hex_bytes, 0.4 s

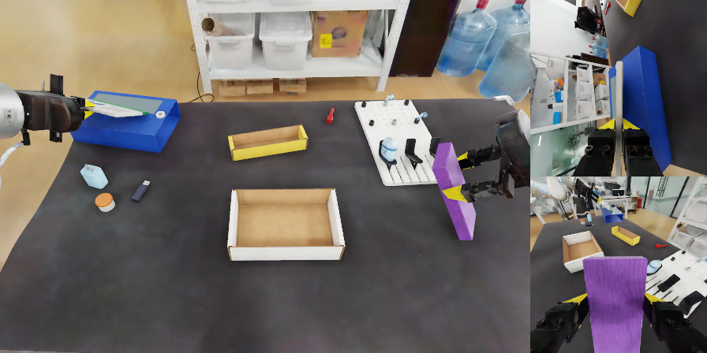R 338 471 408, -60 73 31, 46 0 89, 70. L -414 476 643, 29 56 78, -19 83 -52, 8. Camera 595, -1 75 67, 100 1 0

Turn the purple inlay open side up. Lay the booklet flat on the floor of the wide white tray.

80281F7709B3AAD68E505800800800800800800FFF
